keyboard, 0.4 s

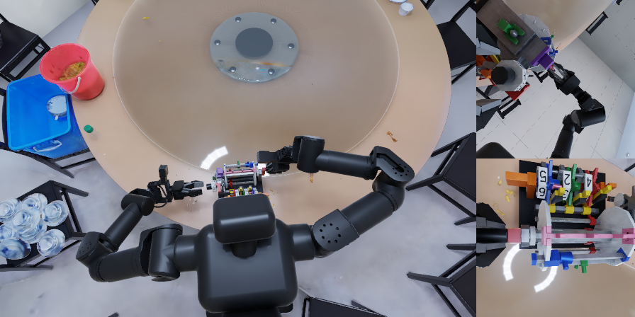R 128 1073 324, -35 94 -3, -9 0 100, 17. L -188 1077 237, 100 -1 9, 6 -71 -70, 55. Camera 1258, -2 94 33, 100 2 0

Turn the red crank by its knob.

R> x17 L> d12 f1 w2
